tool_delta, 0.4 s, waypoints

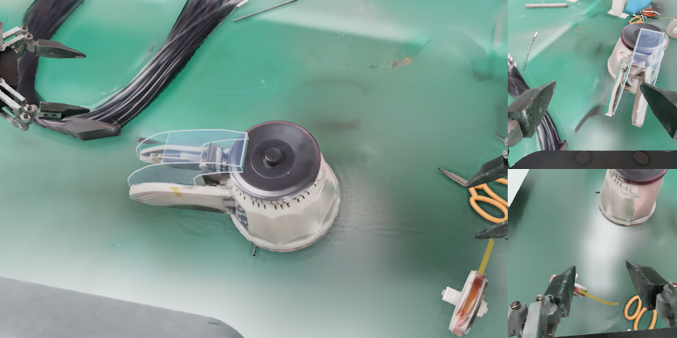R 154 606 249, -61 80 2, 0 -2 100, 59. L -309 563 439, 82 55 18, 20 1 -98, 88. Camera 791, -14 88 46, 99 15 0

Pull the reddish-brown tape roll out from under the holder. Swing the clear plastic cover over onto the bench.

R493489511519489473494 L509538518484495511494
